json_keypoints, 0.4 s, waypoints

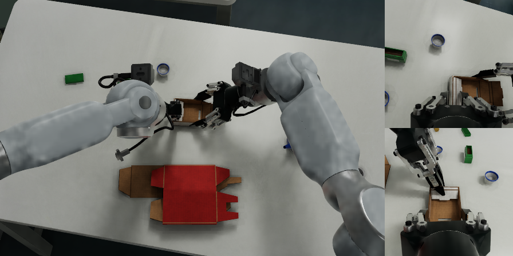R 636 -15 10, 0 67 -74, 100 1 1, 61. L 631 30 24, 38 -23 -90, 1 -97 25, 22. Camera 104 -50 1204, 38 3 -92, 7 -100 0
{"right": {"points": [636.6, -95.4, 98.7, 596.1, -15.3, 9.4, 676.8, -14.7, 9.8]}, "left": {"points": [584.9, 57.3, 131.3, 630.6, 9.0, 29.2, 630.4, 50.1, 18.5]}}

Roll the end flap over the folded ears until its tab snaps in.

{"right": {"points": [637.0, -95.2, 98.7, 599.2, -15.3, 9.4, 673.2, -14.3, 9.7]}, "left": {"points": [586.4, 28.8, 132.0, 632.2, 10.6, 21.4, 631.9, 42.6, 20.7]}}
